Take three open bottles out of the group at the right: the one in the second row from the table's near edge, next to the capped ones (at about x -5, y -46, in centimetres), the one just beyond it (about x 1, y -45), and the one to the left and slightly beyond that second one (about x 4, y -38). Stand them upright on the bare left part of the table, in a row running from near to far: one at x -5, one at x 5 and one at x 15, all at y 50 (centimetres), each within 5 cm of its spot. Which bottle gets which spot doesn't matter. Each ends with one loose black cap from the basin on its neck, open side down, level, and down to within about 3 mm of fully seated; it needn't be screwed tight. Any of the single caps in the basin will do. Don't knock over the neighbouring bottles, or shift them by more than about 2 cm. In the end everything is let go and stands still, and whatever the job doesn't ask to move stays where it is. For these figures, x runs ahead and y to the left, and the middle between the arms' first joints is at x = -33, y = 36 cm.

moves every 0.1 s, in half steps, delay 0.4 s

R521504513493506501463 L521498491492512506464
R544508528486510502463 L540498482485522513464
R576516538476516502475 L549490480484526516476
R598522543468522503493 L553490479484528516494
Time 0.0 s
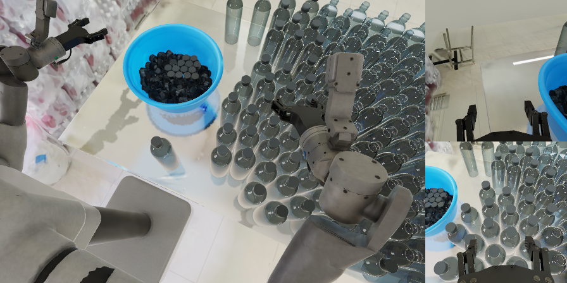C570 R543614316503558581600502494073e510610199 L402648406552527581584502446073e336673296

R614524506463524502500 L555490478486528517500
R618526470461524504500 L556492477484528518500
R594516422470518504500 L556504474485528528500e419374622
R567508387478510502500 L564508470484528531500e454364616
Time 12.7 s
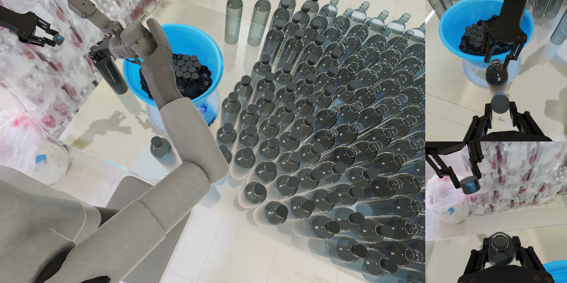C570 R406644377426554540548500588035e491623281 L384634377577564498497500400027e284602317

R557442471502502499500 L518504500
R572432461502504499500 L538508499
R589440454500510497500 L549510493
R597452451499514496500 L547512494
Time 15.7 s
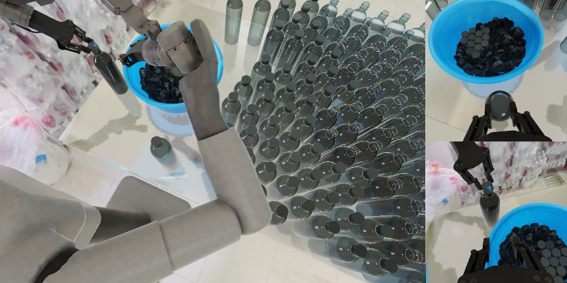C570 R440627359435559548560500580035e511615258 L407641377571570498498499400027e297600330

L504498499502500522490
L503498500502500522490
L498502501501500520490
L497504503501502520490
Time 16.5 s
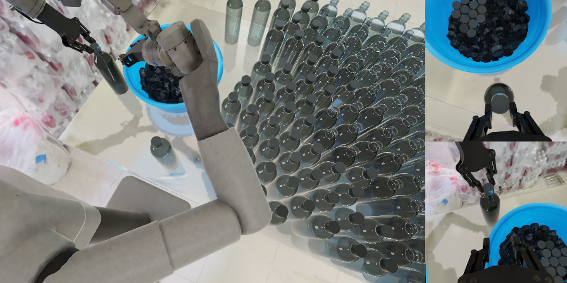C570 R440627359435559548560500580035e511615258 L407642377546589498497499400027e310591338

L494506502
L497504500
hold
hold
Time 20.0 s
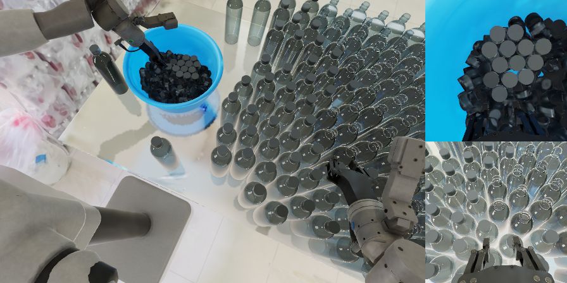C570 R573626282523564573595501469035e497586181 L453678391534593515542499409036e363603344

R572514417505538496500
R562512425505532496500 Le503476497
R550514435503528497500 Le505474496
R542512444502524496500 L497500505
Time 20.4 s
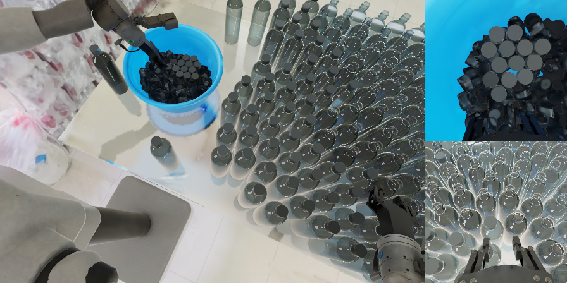C570 R594628265549559564579501439035e495587178 L453677391534593515541500409036e364601343

R531510459500518497500
R524508467502514499500
R513506481502508499500
R505506491 Le502486499
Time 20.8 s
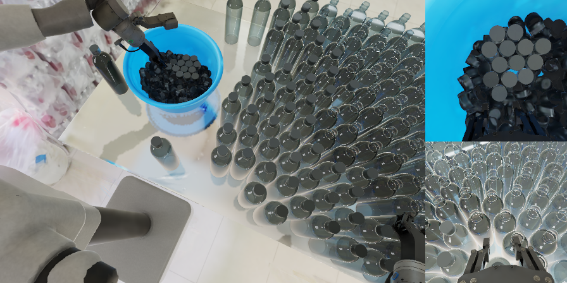C570 R606630251563556554564501423035e493588176 L453677392534593516542500409036e364598343

R502504496 Le502486499
R500504497 L498498504
R500504497
hold
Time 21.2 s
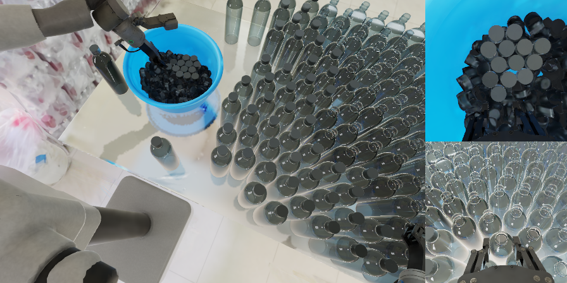C570 R610630246568554549558501418035e493589176 L453677391534593515542499409036e365598343

hold
hold
hold
hold
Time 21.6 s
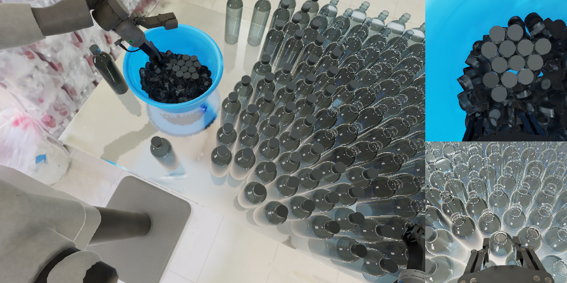C570 R610631246568554549558501418035e493589176 L453677392534593515542500409036e365597343

R509518505 L502512499
R517538512 L502524499
R520550515 L499536498
R519550513 L498538501
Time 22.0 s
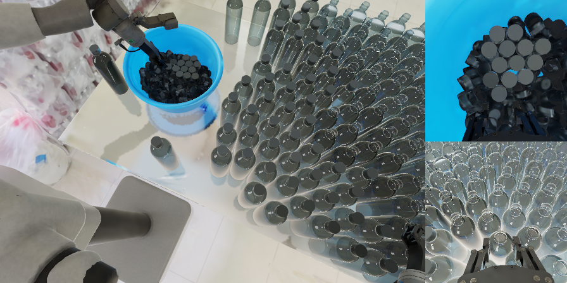C570 R610631246568554549557501418035e493589176 L453677392534593515542500409036e365597343

R515544508 L500532500
R509538508 L500526500
R508528506 L503518503
R505522506 L504512502
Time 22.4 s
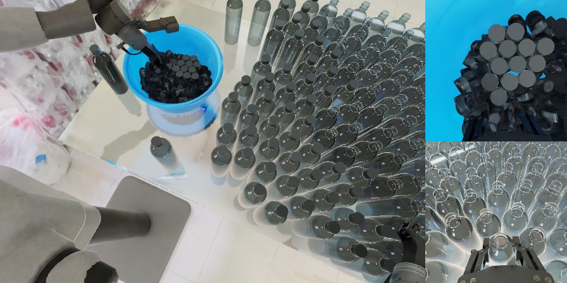C570 R613637247569554549557501418035e496590178 L453681392534593515542500409036e366599343

R503512503 L507506502
R500506500 L505504503
L503504503
L498504501
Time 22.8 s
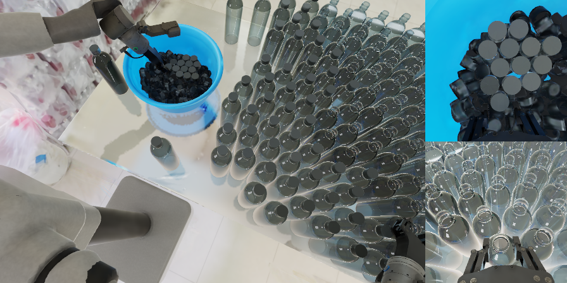C570 R615644249569554548557501418035e499592181 L454685392534593515542500409036e368601342

L497504500
L497504500
L497504500
hold
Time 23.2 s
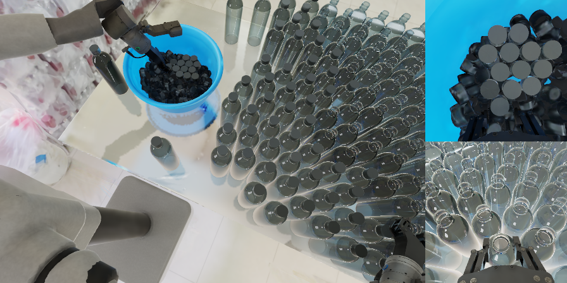C570 R616645249569554548557501418035e499592182 L455686393534593515542500409036e369602341

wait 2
R501500502500500500466 L499502498500500500476
R500500500500500500466 L499500498500500500476
R500500500500500500478 L500500500500500500484
R500500500500500500480 L500500500500500500484
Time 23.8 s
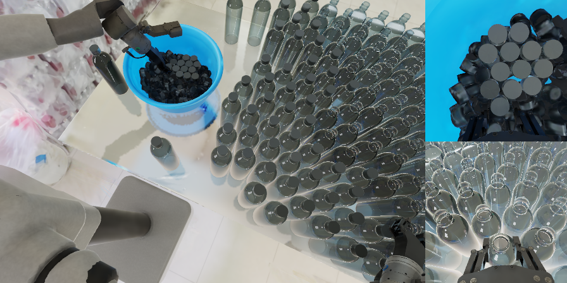C570 R616645249568554549557501418035e499592182 L455686393534593515542500409036e369602341

R500500500500500500480 L500500500500500500484
R500500500500500500480
R500472500500498500490 L499474498502502499490
R500446500 L496448495502504499490
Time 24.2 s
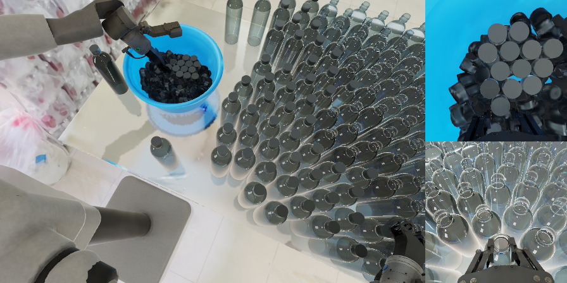C570 R616646249568554549557501418022e499592182 L455686392534593515542500409029e369602342

R506402501500496497490 L482414484502516493490
R507374499502496496490 L467398470503528487490
R510360500505496496490 L448388463507532484490
R508360501505496496490 L440388453506532482490
R507362502503496495490 L428396445505532481490
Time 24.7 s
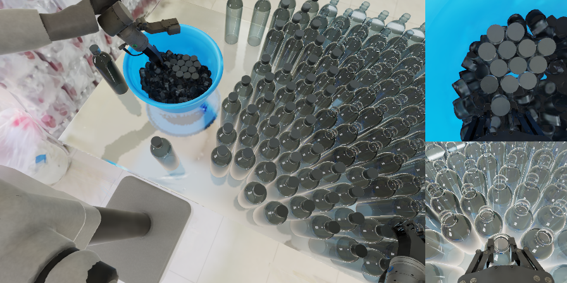C570 R614641249566557549559501419022e499591181 L453680391535593514538500408029e365598342

R504362505503496495490 L423402445505530478490
R504362505505496496490 L412416441504526476490
R504364505506494498490 L406426437502524475490
R486376512507488496490 L399440435500522474490
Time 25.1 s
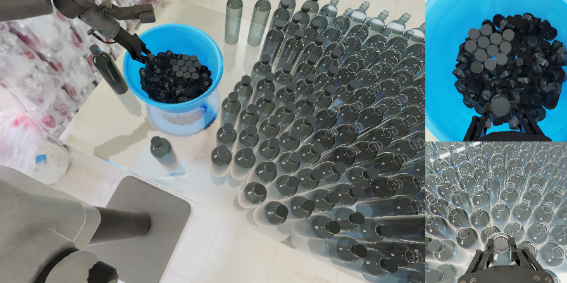C570 R615617249564557551562500421022e500589183 L443659382548588507517499401029e342585343

R470388520506482495490e491436518 L395448434500520474490e360548435
R436434532505472493490e476464484 L391460435499516477490e371562423
R413474539504466492490 L392464436498514478490
R397496554506460495490 L397472442499512483490
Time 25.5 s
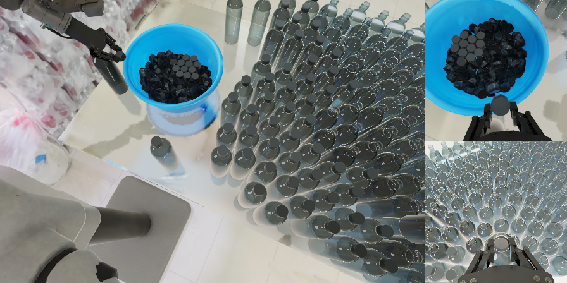C570 R615594249563557553565500424022e503586188 L427645372561579499499500400029e316581338

R395488556508462494490 L401480450498510486490
R398490559506464495490 L413488458498508488490
R397490564507464496490 L422492466498506491490
R400490570506468498490e498528488 L437494471501504494490
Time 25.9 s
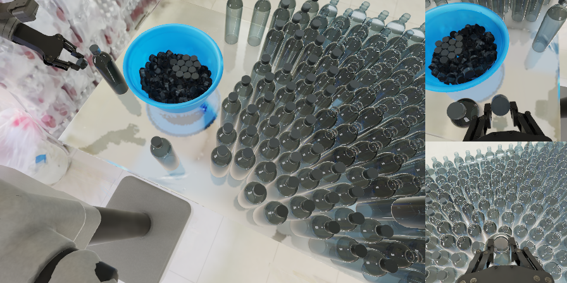C570 R600582258550553569580501441022e500580186 L402636357573568489485500401029e288593320

R403490571505470496490e506530495 L445496478
R399488576506468498490 L459496482502502496490
R401490575506468498490 L469496487
R402492576503470497490 L483498496
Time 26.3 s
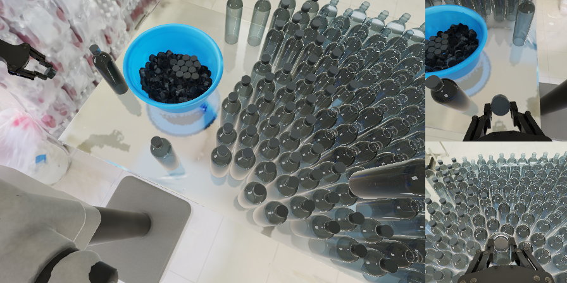C570 R582582269534549580592501461022e496582181 L386634349576563483479499402029e278603306

R402492576503470497490 L497496500
R402488576506470498490
R404488575506470498490
R401488575506470498490 Le500490500
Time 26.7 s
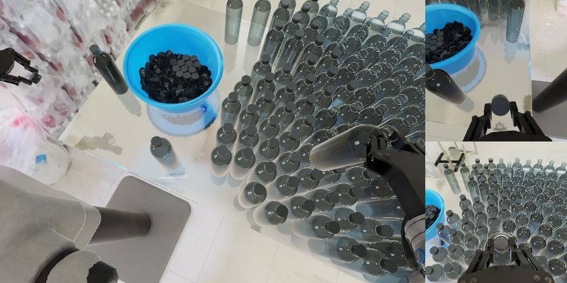C570 R560582285514548587599501484022e498587181 L376634344577562482478499402029e274610298

R401490575504470499490 Le500488500
R401492572504470499490
R397490570504468499490
R393492563504468499490
